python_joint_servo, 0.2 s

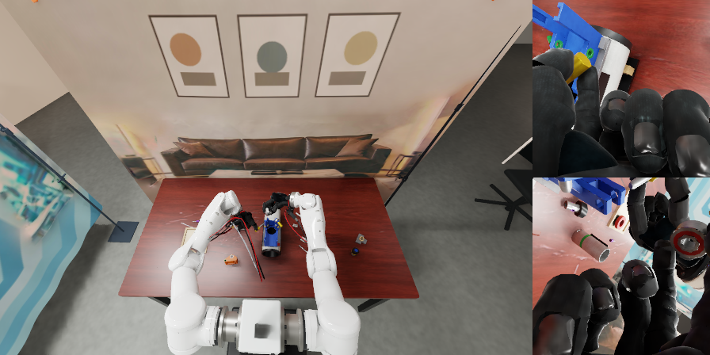R joints -39 -88 82 -41 -20 -27 68, 514 6 271, -81 57 -16, -56 -66 50, 23, tips -52 -137 167, -24 -165 159, -30 -151 102, -14 -149 95, -3 -130 70. L joints 38 -65 -44 -67 20 45 -84, 456 55 200, -50 -83 -25, 20 17 -97, 11, tips -16 144 197, -5 154 184, -1 133 118, 2 131 100, 14 126 83. Camera -71 -30 1282, 63 4 -77, 4 -100 -2
right.servo_j([-0.679, -1.539, 1.432, -0.715, -0.352, -0.465, 1.192])
right.gripper.move(0.023)
right.move_thumb(-0.052, -0.137, 0.167)
right.move_index(-0.024, -0.165, 0.159)
right.move_middle(-0.030, -0.151, 0.102)
right.move_ring(-0.014, -0.149, 0.095)
right.move_little(-0.003, -0.130, 0.070)
left.servo_j([0.657, -1.140, -0.768, -1.176, 0.348, 0.787, -1.471])
left.gripper.move(0.011)
left.move_thumb(-0.016, 0.144, 0.197)
left.move_index(-0.005, 0.154, 0.184)
left.move_middle(-0.001, 0.133, 0.118)
left.move_ring(0.002, 0.131, 0.100)
left.move_little(0.014, 0.126, 0.083)

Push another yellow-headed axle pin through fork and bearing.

right.servo_j([-0.673, -1.542, 1.427, -0.648, -0.365, -0.510, 1.160])
right.gripper.move(0.015)
right.move_thumb(-0.052, -0.138, 0.167)
left.servo_j([0.657, -1.140, -0.767, -1.176, 0.348, 0.787, -1.470])
left.gripper.move(0.003)
left.move_thumb(-0.017, 0.144, 0.197)
